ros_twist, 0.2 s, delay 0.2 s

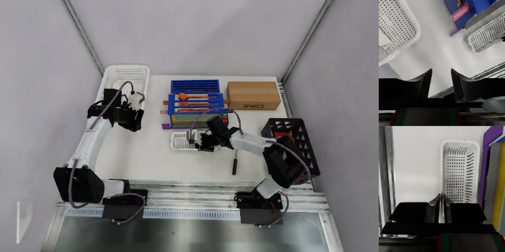R 234 -32 53, 4 70 -72, 99 5 10, 7. L 293 270 180, 49 -28 -83, -49 -87 1, 51. Camera -171 2 960, 51 2 -86, 3 -100 0

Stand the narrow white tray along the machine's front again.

right_twist: {linear: {x: 0.038, y: 0.001, z: -0.001}, angular: {x: 0.00, y: 0.00, z: 0.00}}
right_gripper: {position: 0.000}
left_twist: {linear: {x: 0.000, y: 0.000, z: 0.000}, angular: {x: 0.00, y: 0.00, z: 0.00}}
left_gripper: {position: 0.051}
